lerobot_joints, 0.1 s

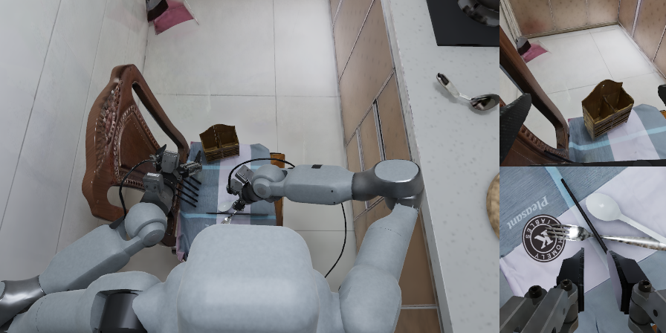R joints 10 63 -82 96 98 -41 17, 363 57 133, 1 31 -95, 85 -51 -16, 23. L joints 74 -23 -14 -142 -71 20 -47, 452 213 417, 88 -11 -46, -13 -99 -1, 100. Camera 4 -3 1379, 38 1 -92, 5 -100 1
{"right_j1.pos": 10.4, "right_j2.pos": 63.4, "right_j3.pos": -82.0, "right_j4.pos": 95.9, "right_j5.pos": 97.8, "right_j6.pos": -41.2, "right_j7.pos": 16.9, "right_grip.pos": 22, "left_j1.pos": 73.8, "left_j2.pos": -23.5, "left_j3.pos": -14.4, "left_j4.pos": -142.0, "left_j5.pos": -71.4, "left_j6.pos": 19.6, "left_j7.pos": -47.0, "left_grip.pos": 100}

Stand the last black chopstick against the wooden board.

{"right_j1.pos": 16.0, "right_j2.pos": 66.7, "right_j3.pos": -90.9, "right_j4.pos": 94.1, "right_j5.pos": 84.1, "right_j6.pos": -40.8, "right_j7.pos": 4.7, "right_grip.pos": 24, "left_j1.pos": 73.8, "left_j2.pos": -23.5, "left_j3.pos": -14.4, "left_j4.pos": -142.0, "left_j5.pos": -71.4, "left_j6.pos": 19.6, "left_j7.pos": -47.0, "left_grip.pos": 100}
